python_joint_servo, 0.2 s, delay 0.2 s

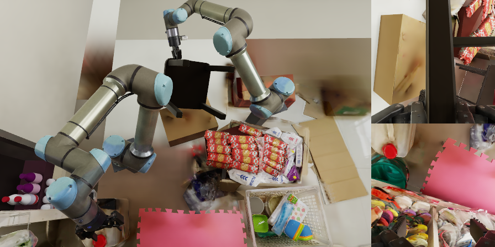R joints 45 -126 110 -94 -70 -40, 377 -530 423, 47 3 -88, 0 100 3, 87. L joints -66 -39 60 -65 -66 280, -438 20 53, 78 -10 -61, 62 12 78, 33. Camera 378 -236 1337, -31 11 -94, 35 94 0
right.servo_j([0.791, -2.207, 1.925, -1.649, -1.217, -0.696])
right.gripper.move(0.087)
left.servo_j([-1.159, -0.673, 1.051, -1.130, -1.152, 4.882])
left.gripper.move(0.033)

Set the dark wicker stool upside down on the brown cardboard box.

left.servo_j([-1.182, -0.631, 1.080, -1.108, -1.063, 4.918])
left.gripper.move(0.000)
